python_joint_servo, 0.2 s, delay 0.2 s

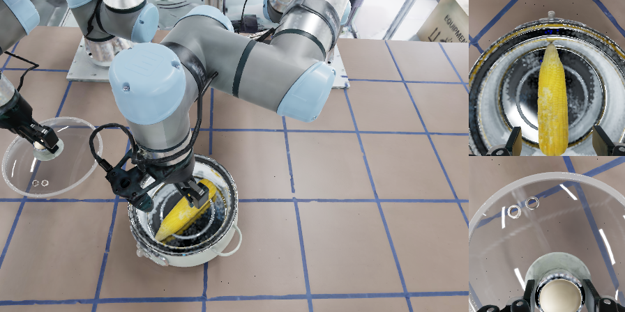R joints 68 -89 124 -126 -89 1, 450 -406 117, -1 0 -100, -39 -92 0, 46. L joints -115 -124 -67 -78 91 17, 601 -56 190, 0 0 -100, -67 -75 0, 71. Camera 815 17 707, -50 7 -87, 2 100 6
right.servo_j([1.192, -1.556, 2.160, -2.197, -1.560, 0.018])
right.gripper.move(0.046)
left.servo_j([-2.010, -2.168, -1.172, -1.368, 1.580, 0.292])
left.gripper.move(0.071)

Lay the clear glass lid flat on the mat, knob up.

right.servo_j([1.190, -1.457, 2.231, -2.368, -1.561, 0.017])
right.gripper.move(0.006)
left.servo_j([-2.010, -2.165, -1.173, -1.368, 1.581, 0.292])
left.gripper.move(0.070)
